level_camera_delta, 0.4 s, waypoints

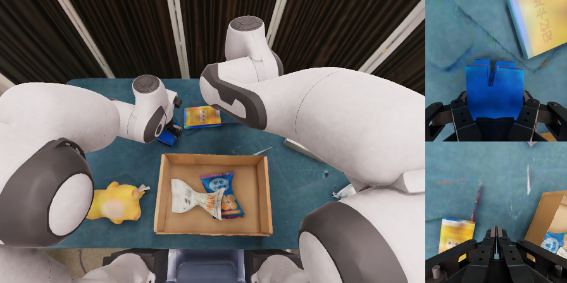R 84 692 377, 4 99 -11, 32 -11 -94, 1. L -175 835 357, -1 100 0, 95 1 -32, 61. Camera 874, 0 93 36, 100 0 0

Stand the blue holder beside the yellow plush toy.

R500500500500500500499 L466451465499501500460
